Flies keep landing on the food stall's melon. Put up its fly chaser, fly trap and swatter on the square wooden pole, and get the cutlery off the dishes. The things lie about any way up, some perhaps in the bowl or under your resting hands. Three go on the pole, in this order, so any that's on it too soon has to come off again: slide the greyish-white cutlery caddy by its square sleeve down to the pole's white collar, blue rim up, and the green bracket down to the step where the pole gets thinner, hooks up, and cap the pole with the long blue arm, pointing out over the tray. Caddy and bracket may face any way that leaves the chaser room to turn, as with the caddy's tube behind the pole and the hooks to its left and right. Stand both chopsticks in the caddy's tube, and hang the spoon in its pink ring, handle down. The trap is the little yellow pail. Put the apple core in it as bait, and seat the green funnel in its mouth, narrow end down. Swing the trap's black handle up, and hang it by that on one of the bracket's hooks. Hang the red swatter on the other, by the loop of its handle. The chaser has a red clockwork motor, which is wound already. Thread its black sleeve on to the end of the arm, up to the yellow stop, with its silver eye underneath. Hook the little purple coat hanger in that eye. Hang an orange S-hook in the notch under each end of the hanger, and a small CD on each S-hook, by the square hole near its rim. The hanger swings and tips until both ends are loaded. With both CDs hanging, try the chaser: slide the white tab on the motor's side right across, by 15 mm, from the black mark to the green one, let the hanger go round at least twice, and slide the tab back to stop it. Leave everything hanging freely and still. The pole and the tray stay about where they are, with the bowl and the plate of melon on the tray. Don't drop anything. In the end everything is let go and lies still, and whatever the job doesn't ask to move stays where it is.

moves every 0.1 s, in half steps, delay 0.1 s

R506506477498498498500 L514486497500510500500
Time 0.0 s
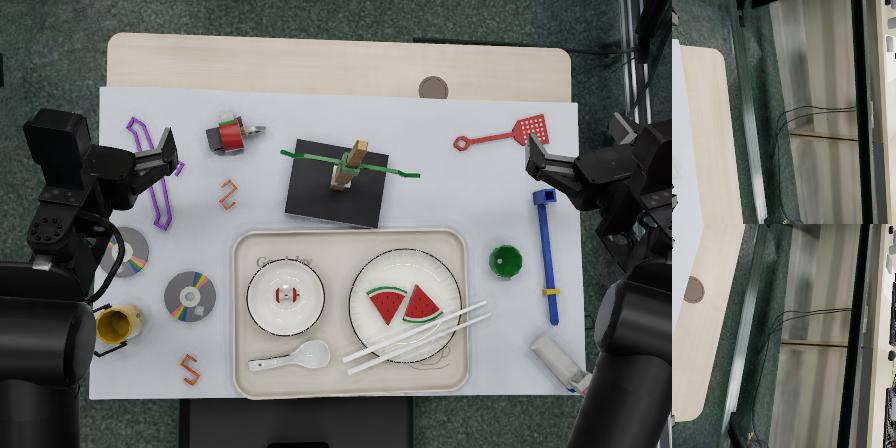C585 R587668294481556581597499524107e575638169 L449672294512557581599501485107e436640167

R513512455494494496500 L530472494498520502500
R526518422490490495460e551476434 L549458490498536504460
R533520401487488493460e562466415 L565448489498546504460e413480537
R543522382485486489460 L571452487498552506460e407472549
R537520375483484491472 L577458486499558508464
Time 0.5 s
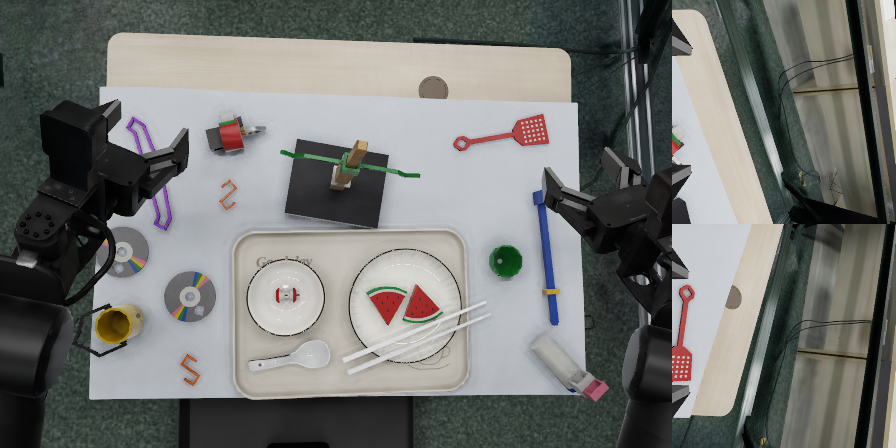C585 R592671277477562575595497532071e583633155 L461664291534560573590501457072e423637173

R542518372483486491484 L583474484499560508476
R540516373483486491493 L581480484499560508488
R542518372483486491500e529430412 L581492482497560508500
R540520373483484491500e526426418 L581496484498560506500
R542526368483484489500 L579502484498560506500
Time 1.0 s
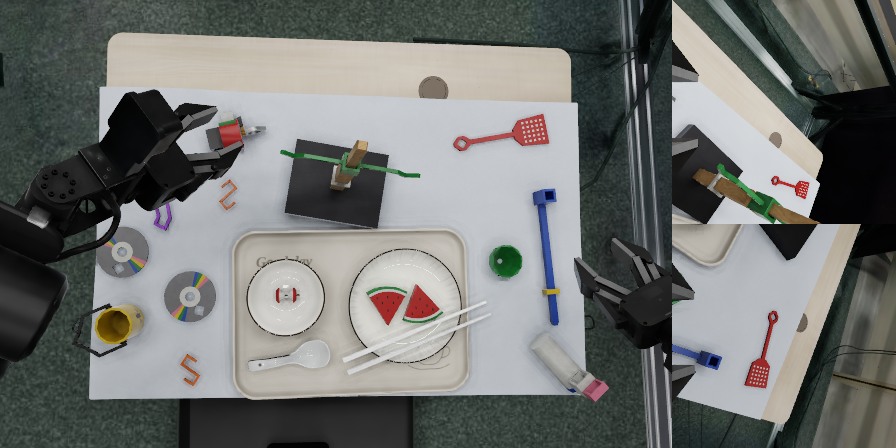C585 R601675246471573562589496546049e590619133 L483659285564564543554503416043e408628190

R542532370483486491500 L577504484499558508500
R542540370481486491500 L579502486499558508500
R541544375481486491500 L581500486498558506500
R539552377483488491500 L569496489498550506500
R539558381485488491500 L556496492498540506500
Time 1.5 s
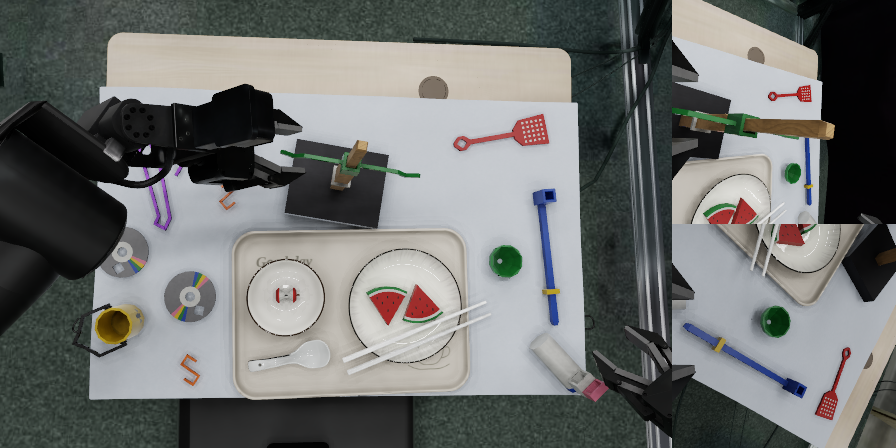C585 R611684215470583547581496559049e592604119 L503660279573568503503502400043e411621211

R530556399486490495500 L538494495500528504500
R524550418488492497500 L528494498500520502500
R516536447492494497500 L512498501500510502500
R511528461494496496500 L504498502
R505512482
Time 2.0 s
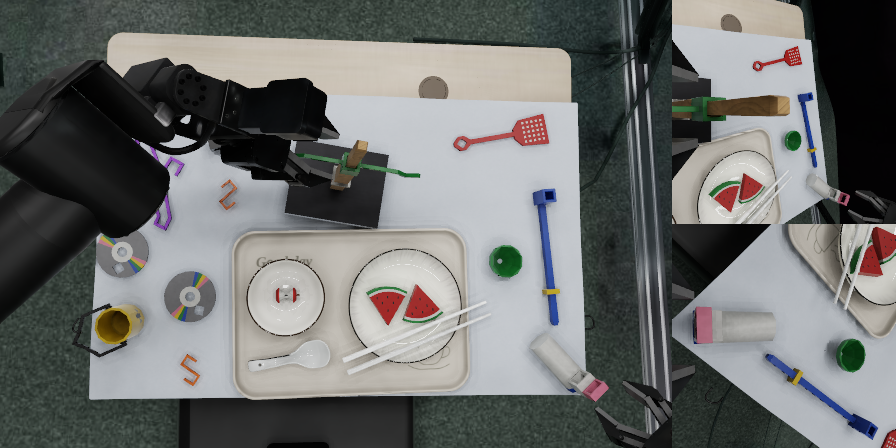C585 R618695194470588537576498565049e593599116 L511659278571570489483501401043e417619220

R501504492
hold
hold
L514514499
L526524498
L530526494498500500500
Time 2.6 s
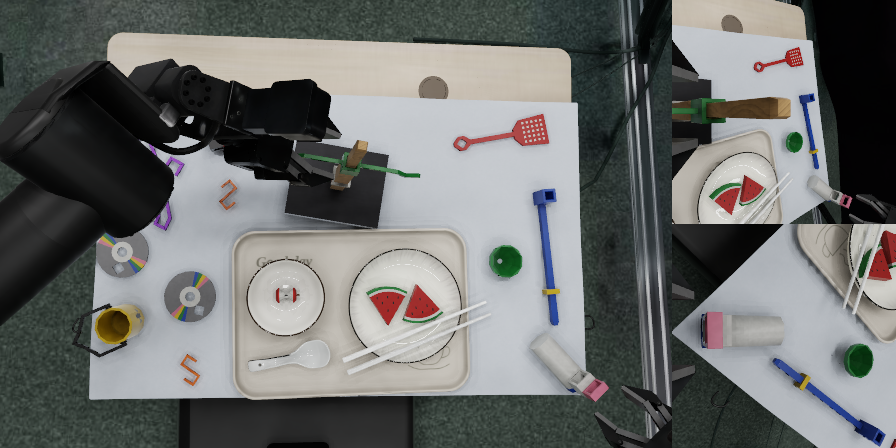C585 R618696193470588536575498566049e593599116 L513660278570570489483502401043e418619220

L522522494
L518518495
L510510497
L510508497
L512510497
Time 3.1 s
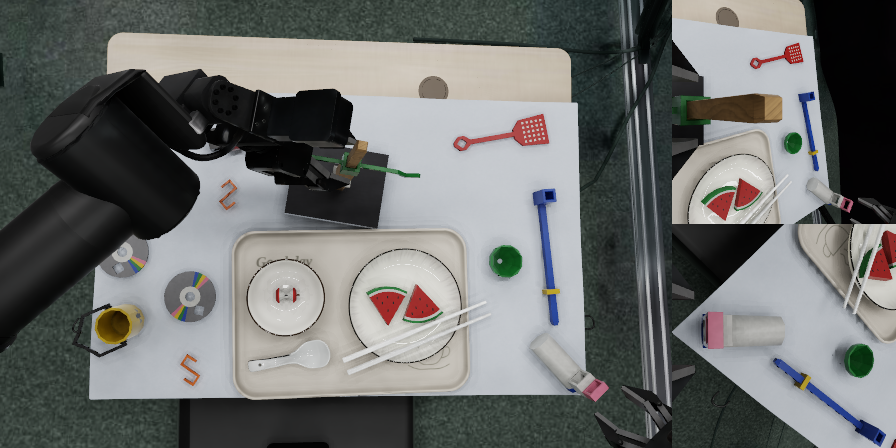C585 R618696193470588536575498566049e593599116 L517664277570571489483501401043e422621221

L514512495500500502500
L512514497
L510510497
L506506500
L506504500
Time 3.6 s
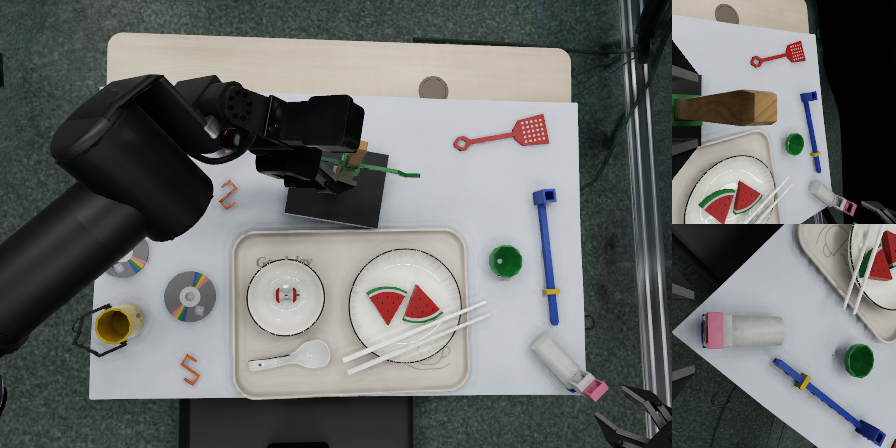C585 R618696193470588536575498566049e593599116 L519667277569571489484501401043e424621221

L504502498500500498460
L504502498500500498460
L502502500498500500471
L500500500498500500479
L500500500500500500479
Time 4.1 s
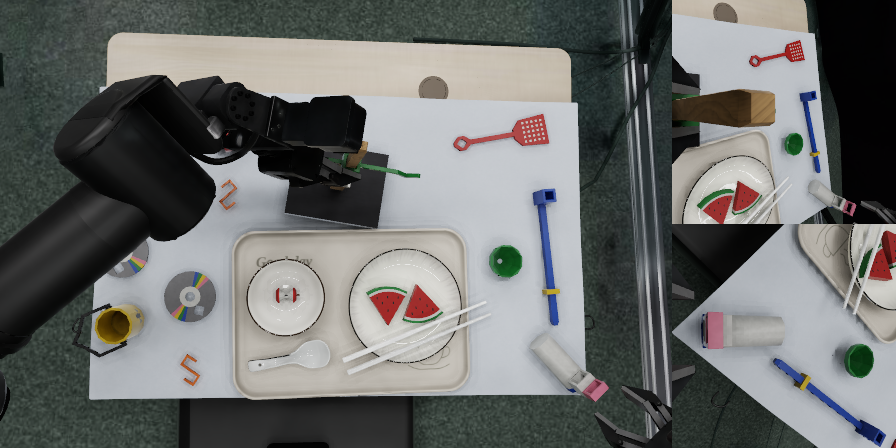C585 R618696193470588536575498566049e593599116 L520667277569571489483500401022e424622221

L500500500500500500479
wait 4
L500490500
L500480500502498500490
L500460500
L500448500
L502438500
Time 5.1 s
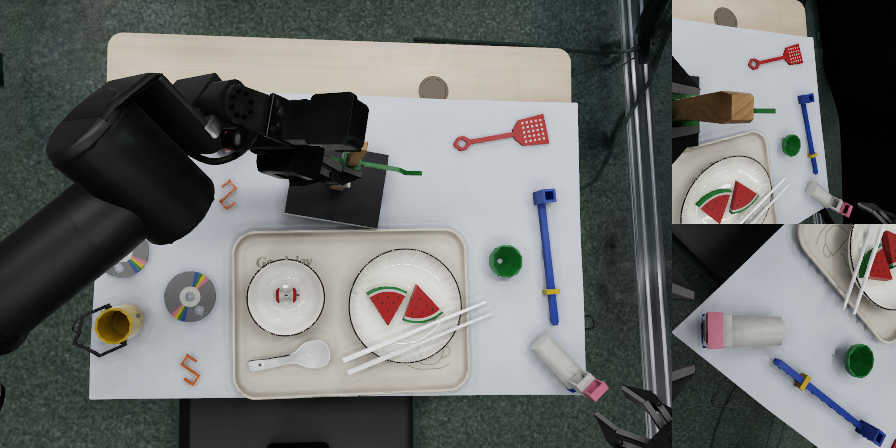C585 R618696193470588536575498566049e593599116 L519663277569572490485501401022e423621221

L502436500
L502434502
L502436502
L502436502
L500436500
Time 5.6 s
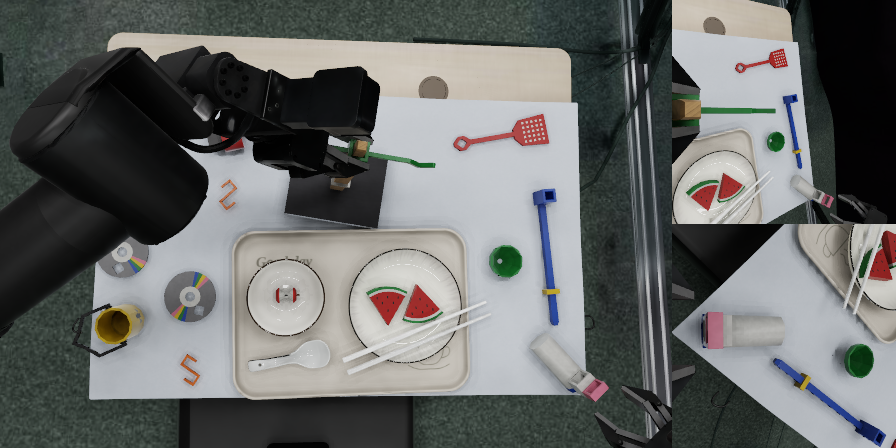C585 R618696193470588536575498566049e593599116 L520647277569572489484500401022e422617225

L500436500
L502436502
L494434500
L484430499
L458458501
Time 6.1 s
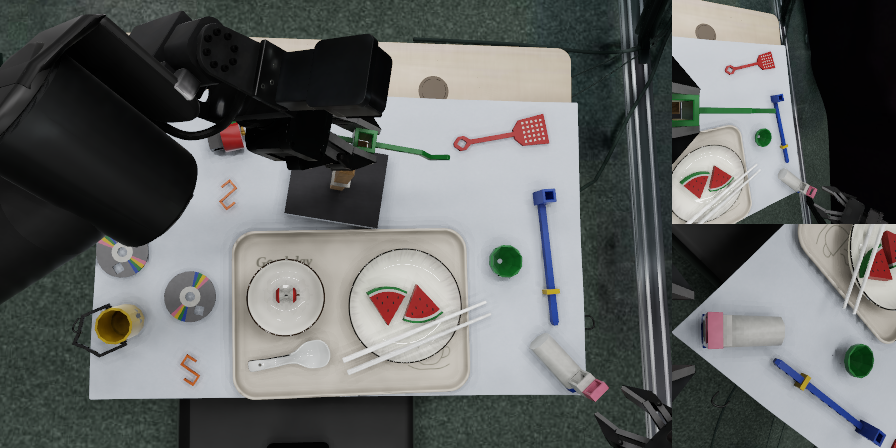C585 R618696193470588536575498566049e593599116 L519632276569571489484500401022e421612229

L438482499
L427498496
L458498495
L458500495
L441500492
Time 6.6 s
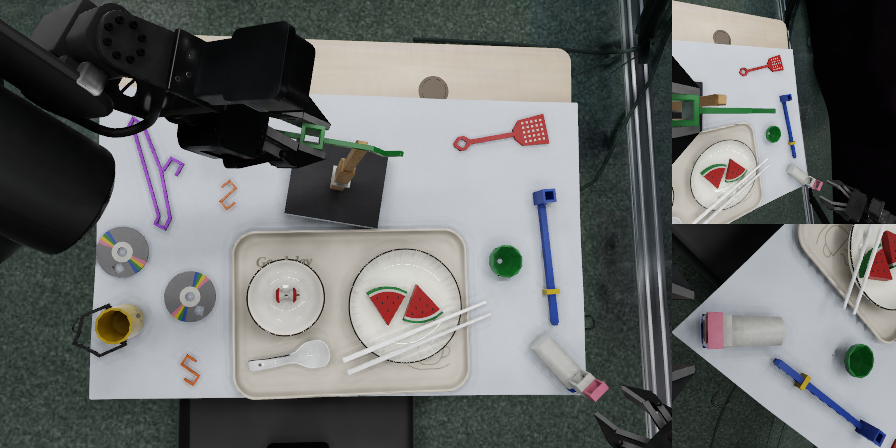C585 R618696193470588536575498566049e593599116 L505628275569571490484501401022e411610225

L425500496
L456500495
L456500495
L441500492
L432500497
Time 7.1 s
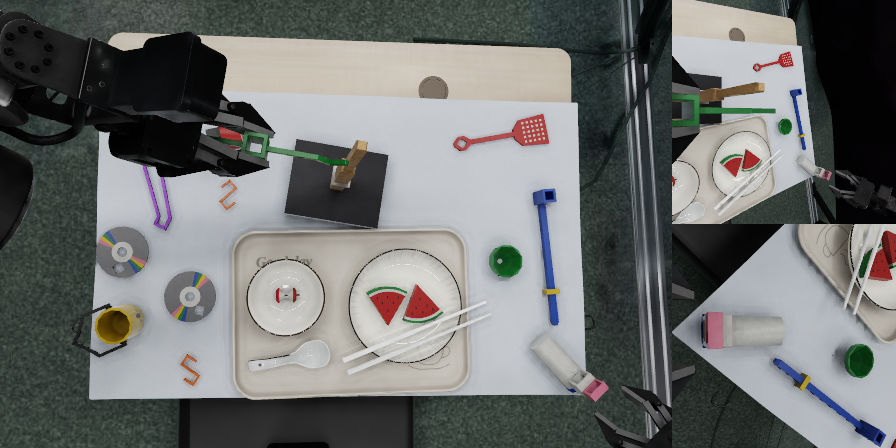C585 R618696193470588536575498566049e593599116 L491628274569571489484501401022e402608218

L456500497
L464500497
L463500495
L466500497
L474500498
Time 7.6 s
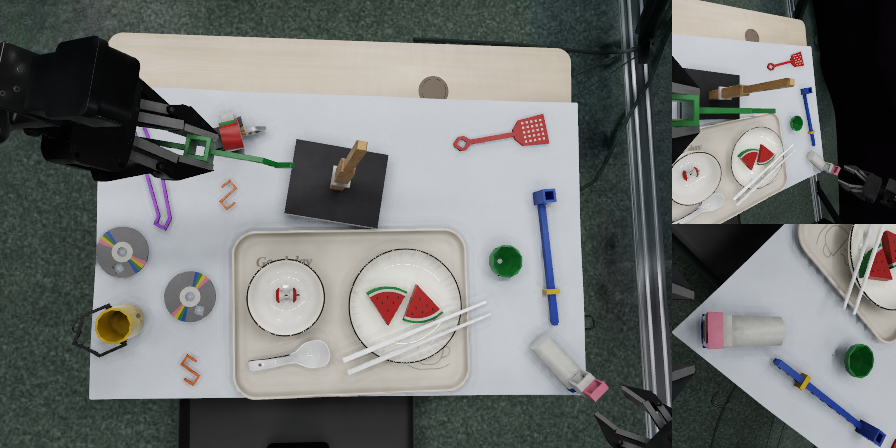C585 R618696193470588536575498566049e593599116 L480628273569571490484501401022e394606212

L478500498
L482500499
L484500499
L484500499
L484500499
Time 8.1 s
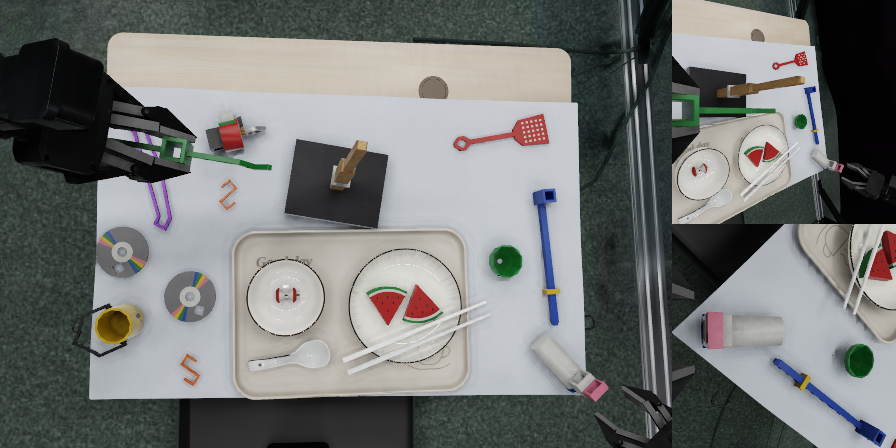C585 R618696193470588536575498566049e593599116 L475628272569571490484501401022e392604209

L484500499
L490500499
hold
hold
hold
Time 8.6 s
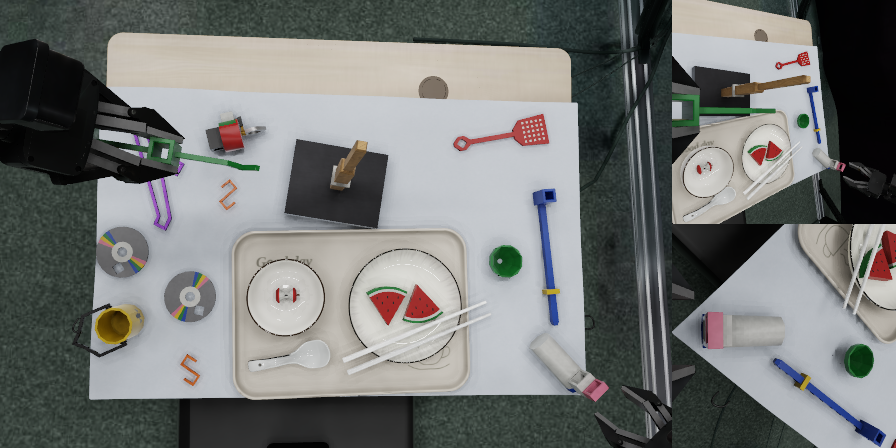C585 R618696193470588536575498566049e593599116 L472628272569571490484501401022e390604208

R489526511500500502500
R478552524
R478542524500498504500
R485528517
R491528515
R493520511
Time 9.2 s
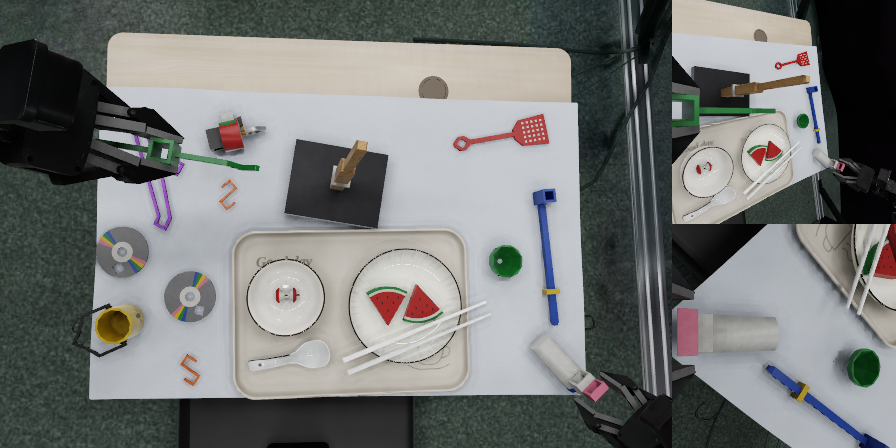C585 R614705196469588535574500567049e594604120 L472628272569571490484501401022e390604208

R496508506
R500504504500500500460
R500502502500500500460
R500500502500500500463
R500500500500502500471
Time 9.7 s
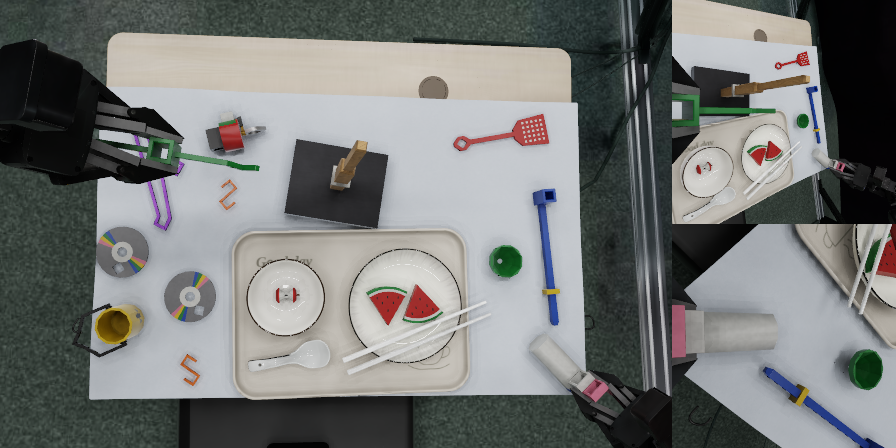C585 R613707197468588535574500567030e594606121 L472628272569571490484501401022e390604208

R500500500500502500470
R500500500502500500470
R502488500
R502474498
R500448500
